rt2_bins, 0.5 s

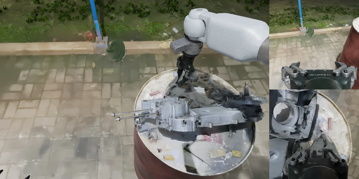R 571 -232 159, 0 0 -100, 98 19 0, 35. L 303 463 140, 74 -31 -59, -38 -93 2, 102. Camera 82 87 834, 57 -12 -81, -20 -98 0

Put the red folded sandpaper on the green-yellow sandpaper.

0 155 163 103 128 128 133 170 128 128 128 128 128 128 0
